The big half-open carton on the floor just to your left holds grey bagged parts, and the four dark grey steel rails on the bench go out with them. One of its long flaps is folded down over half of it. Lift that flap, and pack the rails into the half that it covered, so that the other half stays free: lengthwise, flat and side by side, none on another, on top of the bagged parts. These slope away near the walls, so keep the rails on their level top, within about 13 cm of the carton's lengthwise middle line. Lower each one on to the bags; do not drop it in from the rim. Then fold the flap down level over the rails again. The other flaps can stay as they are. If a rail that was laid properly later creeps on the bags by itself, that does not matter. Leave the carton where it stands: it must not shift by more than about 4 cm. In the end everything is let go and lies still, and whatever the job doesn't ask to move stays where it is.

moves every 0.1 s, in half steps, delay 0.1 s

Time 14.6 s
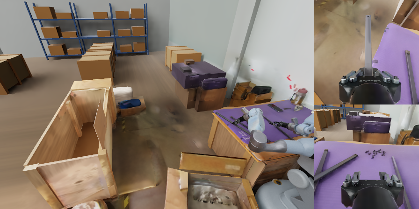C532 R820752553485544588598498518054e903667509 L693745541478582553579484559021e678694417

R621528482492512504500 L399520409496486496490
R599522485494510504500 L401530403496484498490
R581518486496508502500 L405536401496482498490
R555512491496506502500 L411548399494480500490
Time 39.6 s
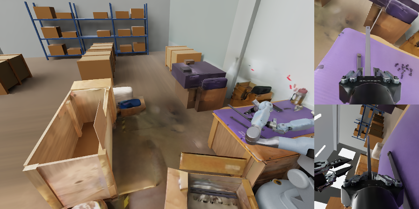C532 R751746566421506561523595521011e898711513 L742729574498572569586466538032e692710457

L507542524494502502526
L508560530492502502519
L509568528492500502506e511494521
L509556520e505488512
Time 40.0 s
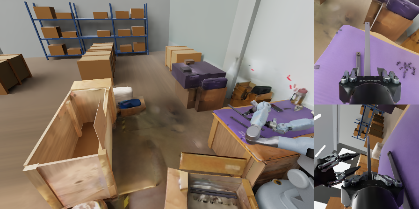C532 R751746566421506561523595521011e898711513 L745740579498575566587468539054e694711460

L501536514
L500516508
L500508502
hold
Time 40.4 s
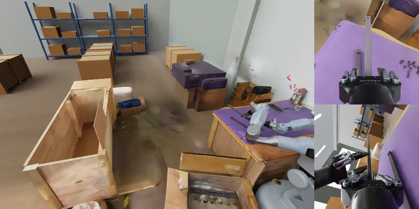C532 R751746566421506561523595521011e898711513 L745743581497575566587469539055e694710461

hold
L500502500500500500460
L502500500500500500460
L500500500500500500460
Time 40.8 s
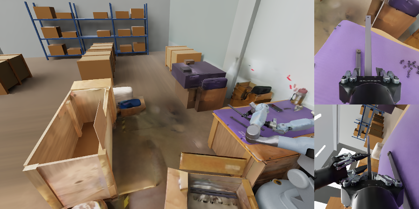C532 R751746566421506561523595521011e898711513 L745743581497575566587469539027e694710461

L500500500500500500474
L500500500500500500480
L500500500500500500480
R500500500500500500535 L500500500500500500480
R500500500500500500535
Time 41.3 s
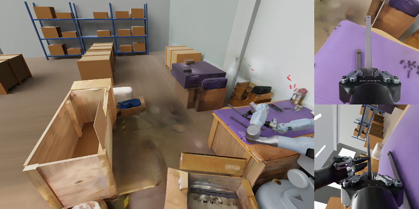C532 R751746566421506561523595521015e899711513 L745743581497575566587469539021e695710461

R522496501500500500529 L500498500
R546492502500500500511
R582486506 L477498483498498500490e483478483
R600482501 L456498466498494502490e470474464
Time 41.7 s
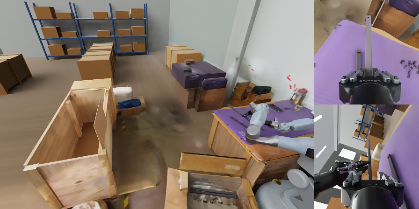C532 R763743567421505561523595521044e908707508 L742744578497576565586469540021e692709456

R610486502 L415494441498488504490
R606492496e583458450 L404498423496486502490
R604500495e575456448 L386500414494484502490
R600500497 L390500412494484502490
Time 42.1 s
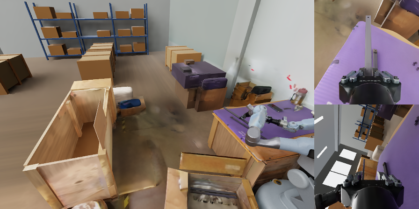C532 R782741567421505561523595522044e923701500 L724744565490578562583472549021e685705444

R584502498 L388500412496484502490
R572502498 L389502410496484502490
R548502497 L391506410494484502490
R534502498e517480483 L393506410494484502490
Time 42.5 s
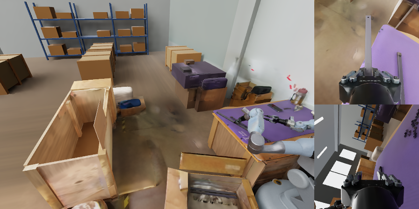C532 R798741567421505561523595521044e933696491 L698745545482581556575475561021e678700420

R514502497e504480496 L395514408494482504490
R506504498 L395520404492480504490
R502504498 L403530403492480502490
L401536401492480504490
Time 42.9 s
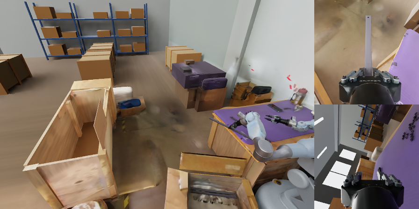C532 R799741567421505561523595522044e934695490 L677749526473583549567479572021e678694401

L407548397490480503490
R500504498 L413556395490478503490
L419566396490476503490
L425572394488476505490
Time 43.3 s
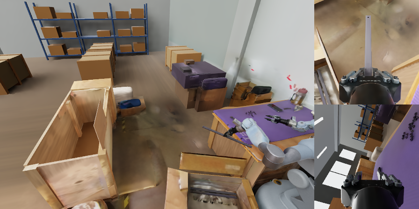C532 R799741567421505561523595521044e934695490 L659760505463585539554486583021e680687387

L435582394488478505490
L443588395488478503490
L453596395486476503490
L455600398486476505490
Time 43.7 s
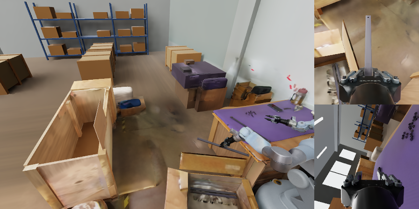C532 R799741567421505561523595521044e934695490 L648778485455586525540494591021e682683382

L467608402486476505490
L471612400486476505490
L483618409488480503490e488506531
L485618409488480503490
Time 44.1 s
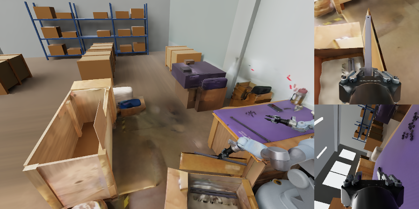C532 R799741567421506561523595521044e934695490 L643797469450586513527501596021e681684385

L489620413488482503490
L490622419490482503490
L490624425492486504490
L490624429494488502490
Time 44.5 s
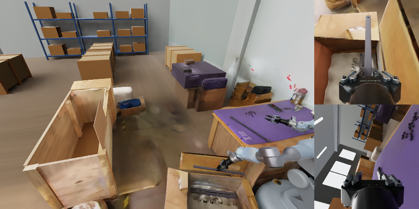C532 R799741567421506561523595521044e934695490 L641821455447585502515507599021e679691393

L491622433496490502490
L489622437498494502490
L491622443498496500490
L489622445500496500490
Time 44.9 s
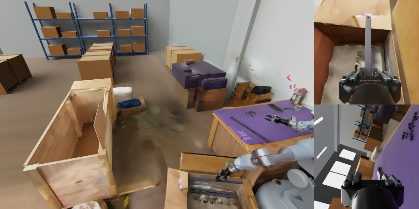C532 R799741567421506561523595521044e934695490 L641846444447585500510507599021e679705401

L488620455502500500490
L490620455502502500490e526594505
L490614459504502500490e534598496
L490612461506500500490
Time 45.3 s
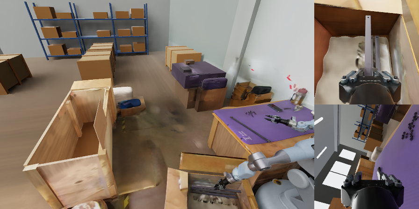C532 R799741567421506561523595521044e934695490 L641870439449586504512502599021e683722406

L490594469
L489576481500500500490
L488558495e536562496
L486546497e536556494
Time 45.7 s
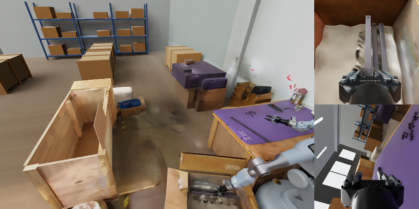C532 R799741567421506561523595521044e934695490 L641887437450586507513500599021e690737407

L490536493
L492530496
L492514498
L492502498
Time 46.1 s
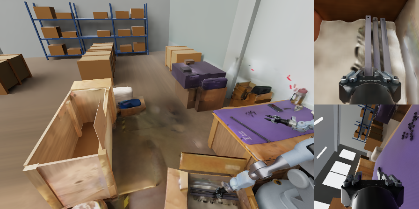C532 R799741567421506561523595521044e934695490 L641894436450586506512500599021e695744407

L494498500
L496498500
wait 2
L498500500500502502514
L498500500500502502509
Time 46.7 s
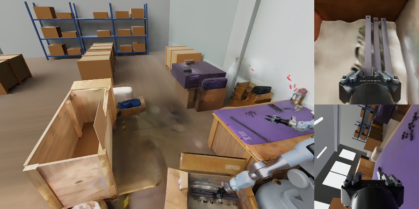C532 R799741567421506561523595521044e934695490 L640893436449586506512500599021e694743407

L498472498500500500508
L502446498
L502402502
L516380509498504498500e444390455
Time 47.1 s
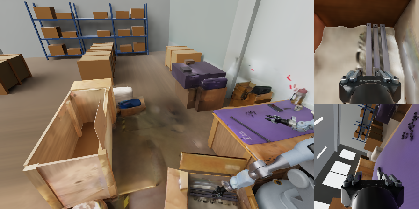C532 R799741567421506561523595521044e934695490 L638879435448585505512502599029e688731403

L523366521494508498500e452382459
L531366524492508496500
L532366530490512495500
L528362536490512497500
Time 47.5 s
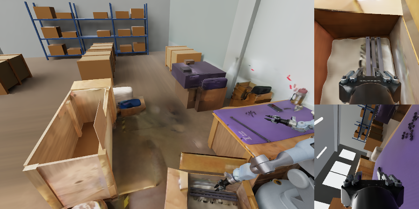C532 R799741567421506561523595521044e934695490 L641851439448586501518509598029e680708396

L530364540492512498500
L530364542494514498500
L530366548494514496500
L531368554496516496500
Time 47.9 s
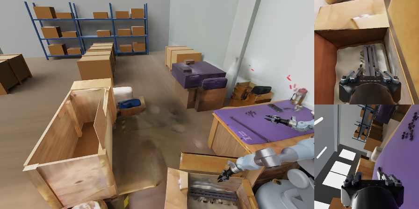C532 R799741567421506561523595521044e934695490 L645823446450587500527515595029e679688392

L533368564500518496500
L537372566500518496500
L540378574502518496500
L542382582504520494500
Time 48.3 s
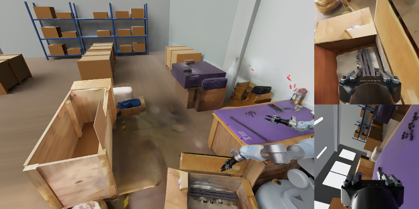C532 R799741567421506561523595521044e934695490 L651801457453588505538515591029e682675387

L543388590508522492500e515458483
L543392596512522493500e513468487
L549404601512524493500
L552410607514524493500
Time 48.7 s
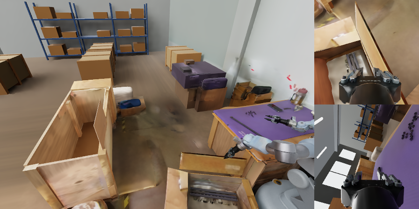C532 R799741567421506561523595521044e934695490 L661778478461590519554506584029e684671384

L554418615518524491500
L556426617519524489500
L560432617519524489500
L564434620519522489500
